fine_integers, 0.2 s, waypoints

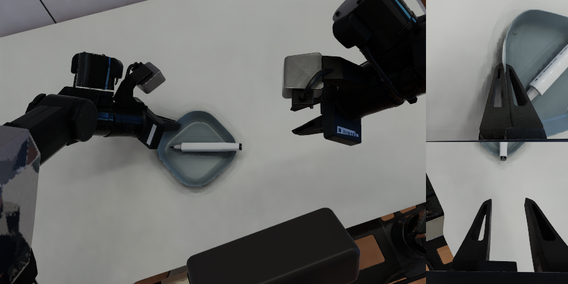R 221 -123 186, 18 46 -87, 94 -35 1, 33. L 331 52 22, -3 -73 -69, -82 -37 43, 3. Camera 80 53 650, 30 -9 -95, -30 -95 0
22114,-12275,18627,-22896,-15929,-6091,3338,33079,5208,2206,20945,-11176,4487,278

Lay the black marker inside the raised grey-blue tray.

22095,-12289,18656,-22898,-15901,-6100,3394,33062,5292,1993,20927,-11149,4510,0
